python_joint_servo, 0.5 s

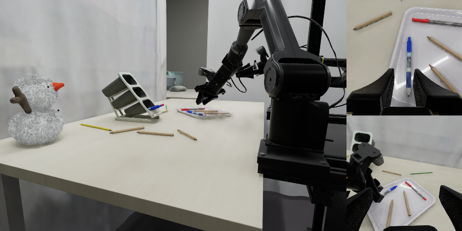R joints 5 -1 1 0 18 -10, 178 -275 197, 97 13 -22, 16 -98 15, 100. L joints -65 134 -95 52 33 -70, 317 -164 71, 63 -28 -73, -51 -86 -11, 30. Camera 43 771 181, 40 -90 -18, -91 -40 0
right.servo_j([0.085, -0.020, 0.009, -0.006, 0.319, -0.183])
right.gripper.move(0.100)
left.servo_j([-1.132, 2.347, -1.657, 0.907, 0.578, -1.220])
left.gripper.move(0.030)

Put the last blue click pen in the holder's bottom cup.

left.servo_j([-1.141, 2.354, -1.653, 0.942, 0.567, -1.246])
